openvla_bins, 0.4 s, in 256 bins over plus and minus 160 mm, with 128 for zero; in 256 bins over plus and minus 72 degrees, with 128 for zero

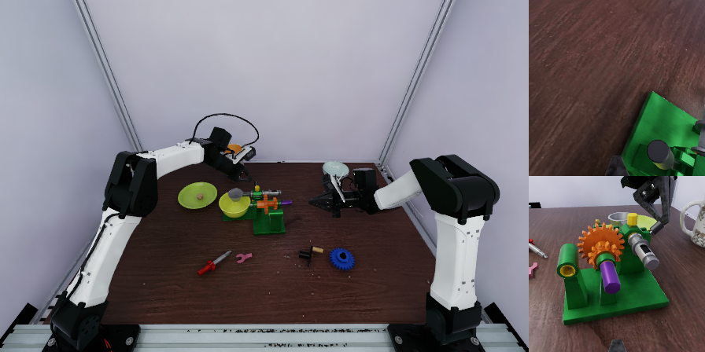R 163 89 791, -97 8 22, 12 -62 77, 0. L -58 11 875, 68 42 60, 53 28 -80, 0. Camera 665, 1 -77 -63

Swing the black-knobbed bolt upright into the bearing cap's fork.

128 128 128 128 128 128 0 128 128 128 128 128 128 0
